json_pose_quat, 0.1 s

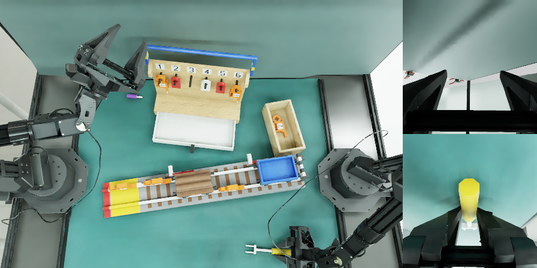R -217 -224 13, 4 54 -84, -100 8 0, 16. L 214 164 469, 76 -52 39, 1 62 79, 66. Camera -198 26 1035, 33 -2 -94, -1 -100 1
{"right": {"position": [-0.217, -0.224, 0.013], "rotation": [0.206, -0.649, 0.707, 0.191], "gripper": 0.016}, "left": {"position": [0.214, 0.164, 0.469], "rotation": [0.815, 0.400, 0.379, 0.179], "gripper": 0.066}}

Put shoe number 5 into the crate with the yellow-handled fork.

{"right": {"position": [-0.217, -0.224, 0.022], "rotation": [0.206, -0.650, 0.706, 0.190], "gripper": 0.000}, "left": {"gripper": 0.067}}
